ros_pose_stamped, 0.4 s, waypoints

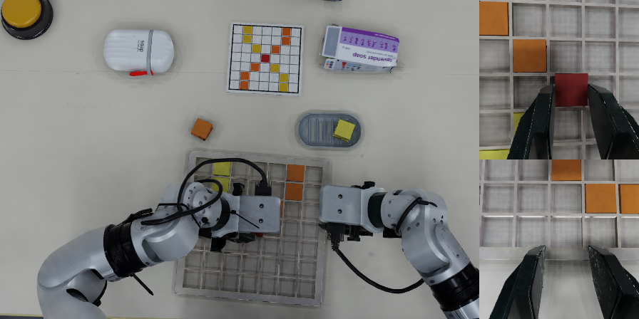R 214 -112 18, 5 60 -80, 100 -8 0, 34. L 192 -1 20, -14 -50 -85, -99 10 10, 24. Camera 141 3 864, 18 2 -98, -1 -100 -2
right_pose: {position: {x: 0.2139, y: -0.1123, z: 0.0177}, orientation: {x: -0.698, y: -0.642, z: -0.233, w: 0.218}}
right_gripper: {position: 0.0344}
left_pose: {position: {x: 0.1923, y: -0.0008, z: 0.0198}, orientation: {x: 0.657, y: -0.704, z: 0.143, w: 0.229}}
left_gripper: {position: 0.0245}

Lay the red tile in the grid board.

right_pose: {position: {x: 0.2138, y: -0.1151, z: 0.0139}, orientation: {x: -0.705, y: -0.639, z: -0.227, w: 0.209}}
right_gripper: {position: 0.0338}
left_pose: {position: {x: 0.1976, y: 0.0012, z: 0.0193}, orientation: {x: 0.657, y: -0.704, z: 0.142, w: 0.230}}
left_gripper: {position: 0.0141}
